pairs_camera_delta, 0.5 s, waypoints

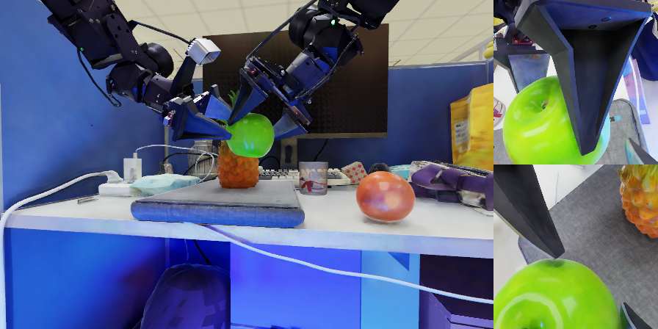R 8 -58 377, -69 64 33, 64 34 69, 77. L -27 -66 371, 92 39 4, -15 45 -88, 88. Camera 99, 0 -100 -2

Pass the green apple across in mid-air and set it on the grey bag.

R: position x=+0 y=+0 z=+0 rotation rx=-0.2 ry=+0.0 rz=-0.1 grip=-15 | L: position x=+31 y=+17 z=+6 rotation rx=+0.3 ry=-1.3 rz=+0.6
